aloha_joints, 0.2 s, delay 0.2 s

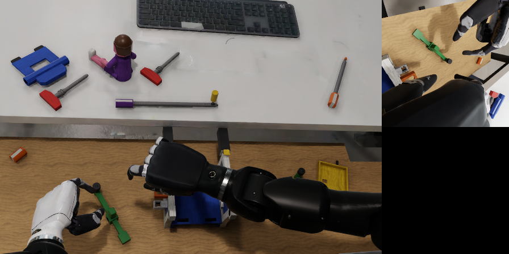R joints -48 -12 74 12 -47 8 -6, 366 181 28, 10 55 -83, 16 81 56, 27, tips -22 91 167, -23 139 175, -27 102 120, -46 104 116, -64 103 111. L joints -28 59 -81 -20 -36 25 60, 344 255 -15, 40 -60 -69, 87 49 8, 33, tips -6 89 165, -5 142 176, 7 99 121, 26 105 118, 44 109 116. Camera 8 192 713, 57 -13 -81, -2 -99 14
[-0.495, 1.030, -1.414, -0.347, -0.631, 0.430, 1.040, 0.36, -0.006, 0.089, 0.165, -0.005, 0.142, 0.176, 0.007, 0.099, 0.121, 0.026, 0.105, 0.118, 0.044, 0.109, 0.116, -0.829, -0.203, 1.290, 0.211, -0.818, 0.145, -0.107, 0.29, -0.022, 0.091, 0.167, -0.023, 0.139, 0.175, -0.027, 0.102, 0.120, -0.046, 0.104, 0.116, -0.064, 0.103, 0.111]

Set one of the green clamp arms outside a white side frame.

[-0.459, 0.981, -1.403, -0.284, -0.666, 0.413, 1.049, 0.41, -0.006, 0.089, 0.165, -0.005, 0.142, 0.176, 0.007, 0.099, 0.122, 0.026, 0.105, 0.118, 0.044, 0.109, 0.116, -0.830, -0.200, 1.287, 0.221, -0.827, 0.121, -0.111, 0.36, -0.022, 0.091, 0.167, -0.023, 0.139, 0.175, -0.027, 0.102, 0.120, -0.046, 0.104, 0.116, -0.064, 0.103, 0.111]
